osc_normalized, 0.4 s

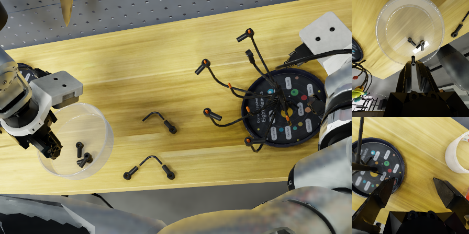R 332 -162 16, 42 24 -87, 59 -80 7, 82. L 207 248 61, -16 10 -98, -53 -85 0, 9. Camera -15 -215 697, 37 37 -85, 15 -93 -33

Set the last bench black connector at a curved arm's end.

[0.001, -0.004, 0.001, 0.000, 0.000, 0.000, -1.00, 0.133, -0.198, 0.082, 0.087, -0.049, -0.091, 0.94]
